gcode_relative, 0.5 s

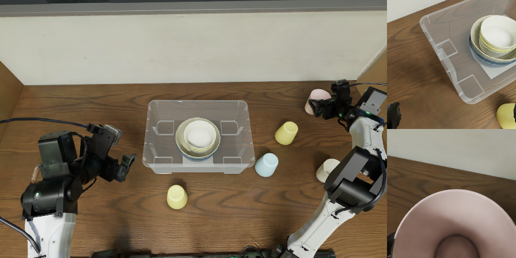R 541 -486 162, 82 25 -52, 28 -96 -2, 78. L 290 214 287, 67 -38 -64, -49 -87 0, 92. Camera 21 20 883, 49 -2 -87, -3 -100 1

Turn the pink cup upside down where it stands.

T1 G91 G1 X0.4 Y0.0 Z0.9 A0.1 B-0.4 C0.0 S73.7
T2 G91 G1 X0.0 Y0.0 Z0.0 A0.0 B0.0 C0.0 S92.6
